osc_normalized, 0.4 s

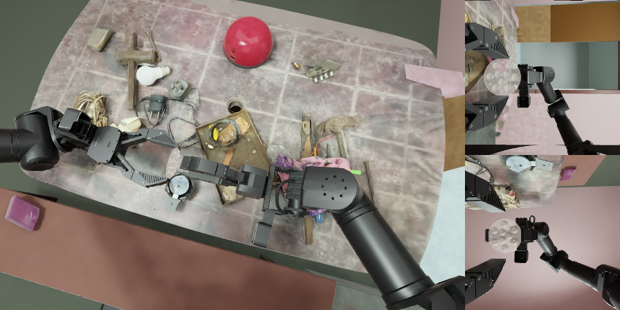R 364 -29 189, -1 100 0, 0 0 100, 83. L 364 0 190, -1 -100 0, -100 1 -1, 69. Camera 270 -168 761, 25 8 -97, 25 -97 -1

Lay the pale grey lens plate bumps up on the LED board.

[0.002, 0.095, 0.006, 0.000, 0.000, 0.000, -0.55, 0.000, 0.000, 0.000, 0.000, 0.000, 0.000, -0.05]
